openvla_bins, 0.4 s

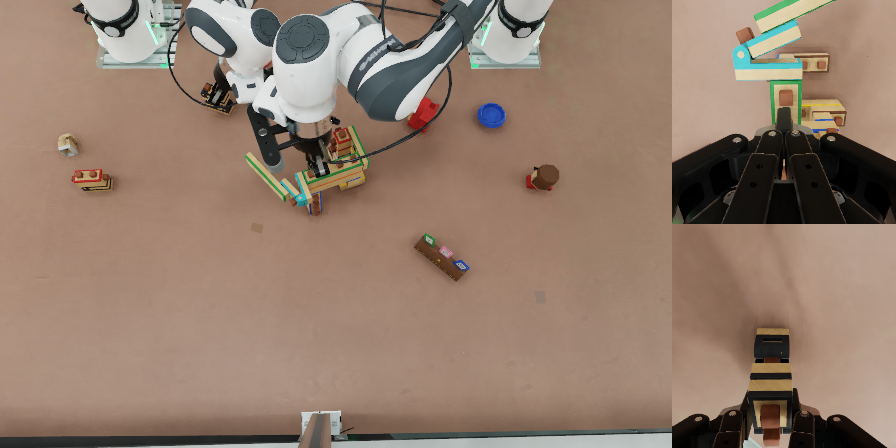R -305 -333 1142, -49 10 87, -36 88 -31, 32. L -45 -119 892, -1 32 95, -35 -89 30, 1. Camera 1050, 2 -32 -95

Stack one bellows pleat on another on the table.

128 129 131 128 128 128 1 128 128 128 128 128 128 1
